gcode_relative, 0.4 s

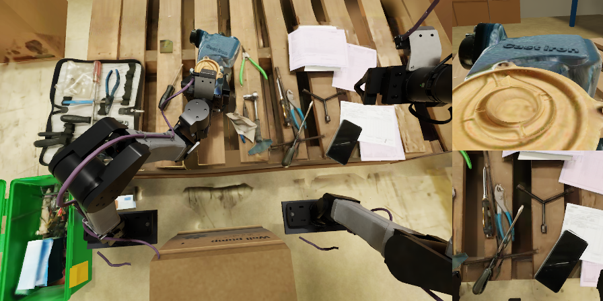R 273 -360 325, 50 -3 -87, -1 -100 3, 90. L 420 11 162, 97 -22 -6, -22 -98 0, 86. Camera 50 2 722, 24 -4 -97, -6 -100 3

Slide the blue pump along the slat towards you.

T2 G91 G1 X-25.9 Y-1.9 Z-4.0 A0.4 B0.6 C-1.8 S45.5
